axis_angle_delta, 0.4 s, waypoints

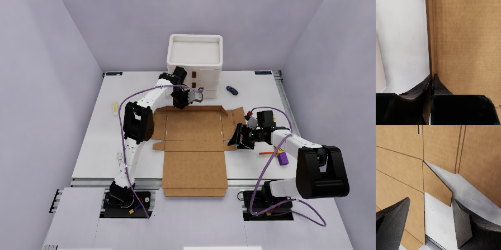R 249 -190 38, 33 55 -77, -1 -81 -59, 61. L 469 65 46, 9 -40 -91, -99 1 -10, 3. Camera -117 27 853, 51 1 -86, 0 -100 -2

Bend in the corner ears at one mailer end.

right position: 0.0 1.4 1.2; rotation: 0.96 0.27 0.06 1.8; gripper: 6.0
left position: 0.2 -0.1 0.0; rotation: -0.76 0.59 0.27 0.4; gripper: 0.0
